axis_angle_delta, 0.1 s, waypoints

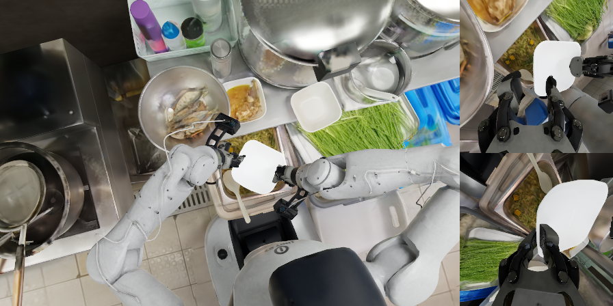R 279 -81 90, 13 41 -90, 65 65 39, 4. L 384 29 139, -1 -49 -87, -65 -66 38, 44. Camera 344 61 1222, 5 -2 -100, -31 -95 0

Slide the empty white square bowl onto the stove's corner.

right position: 0.0 -0.1 0.0; rotation: -0.04 0.22 0.97 0.2; gripper: 0.0
left position: -0.6 -0.6 -2.7; rotation: -0.08 0.12 0.99 0.3; gripper: 3.0
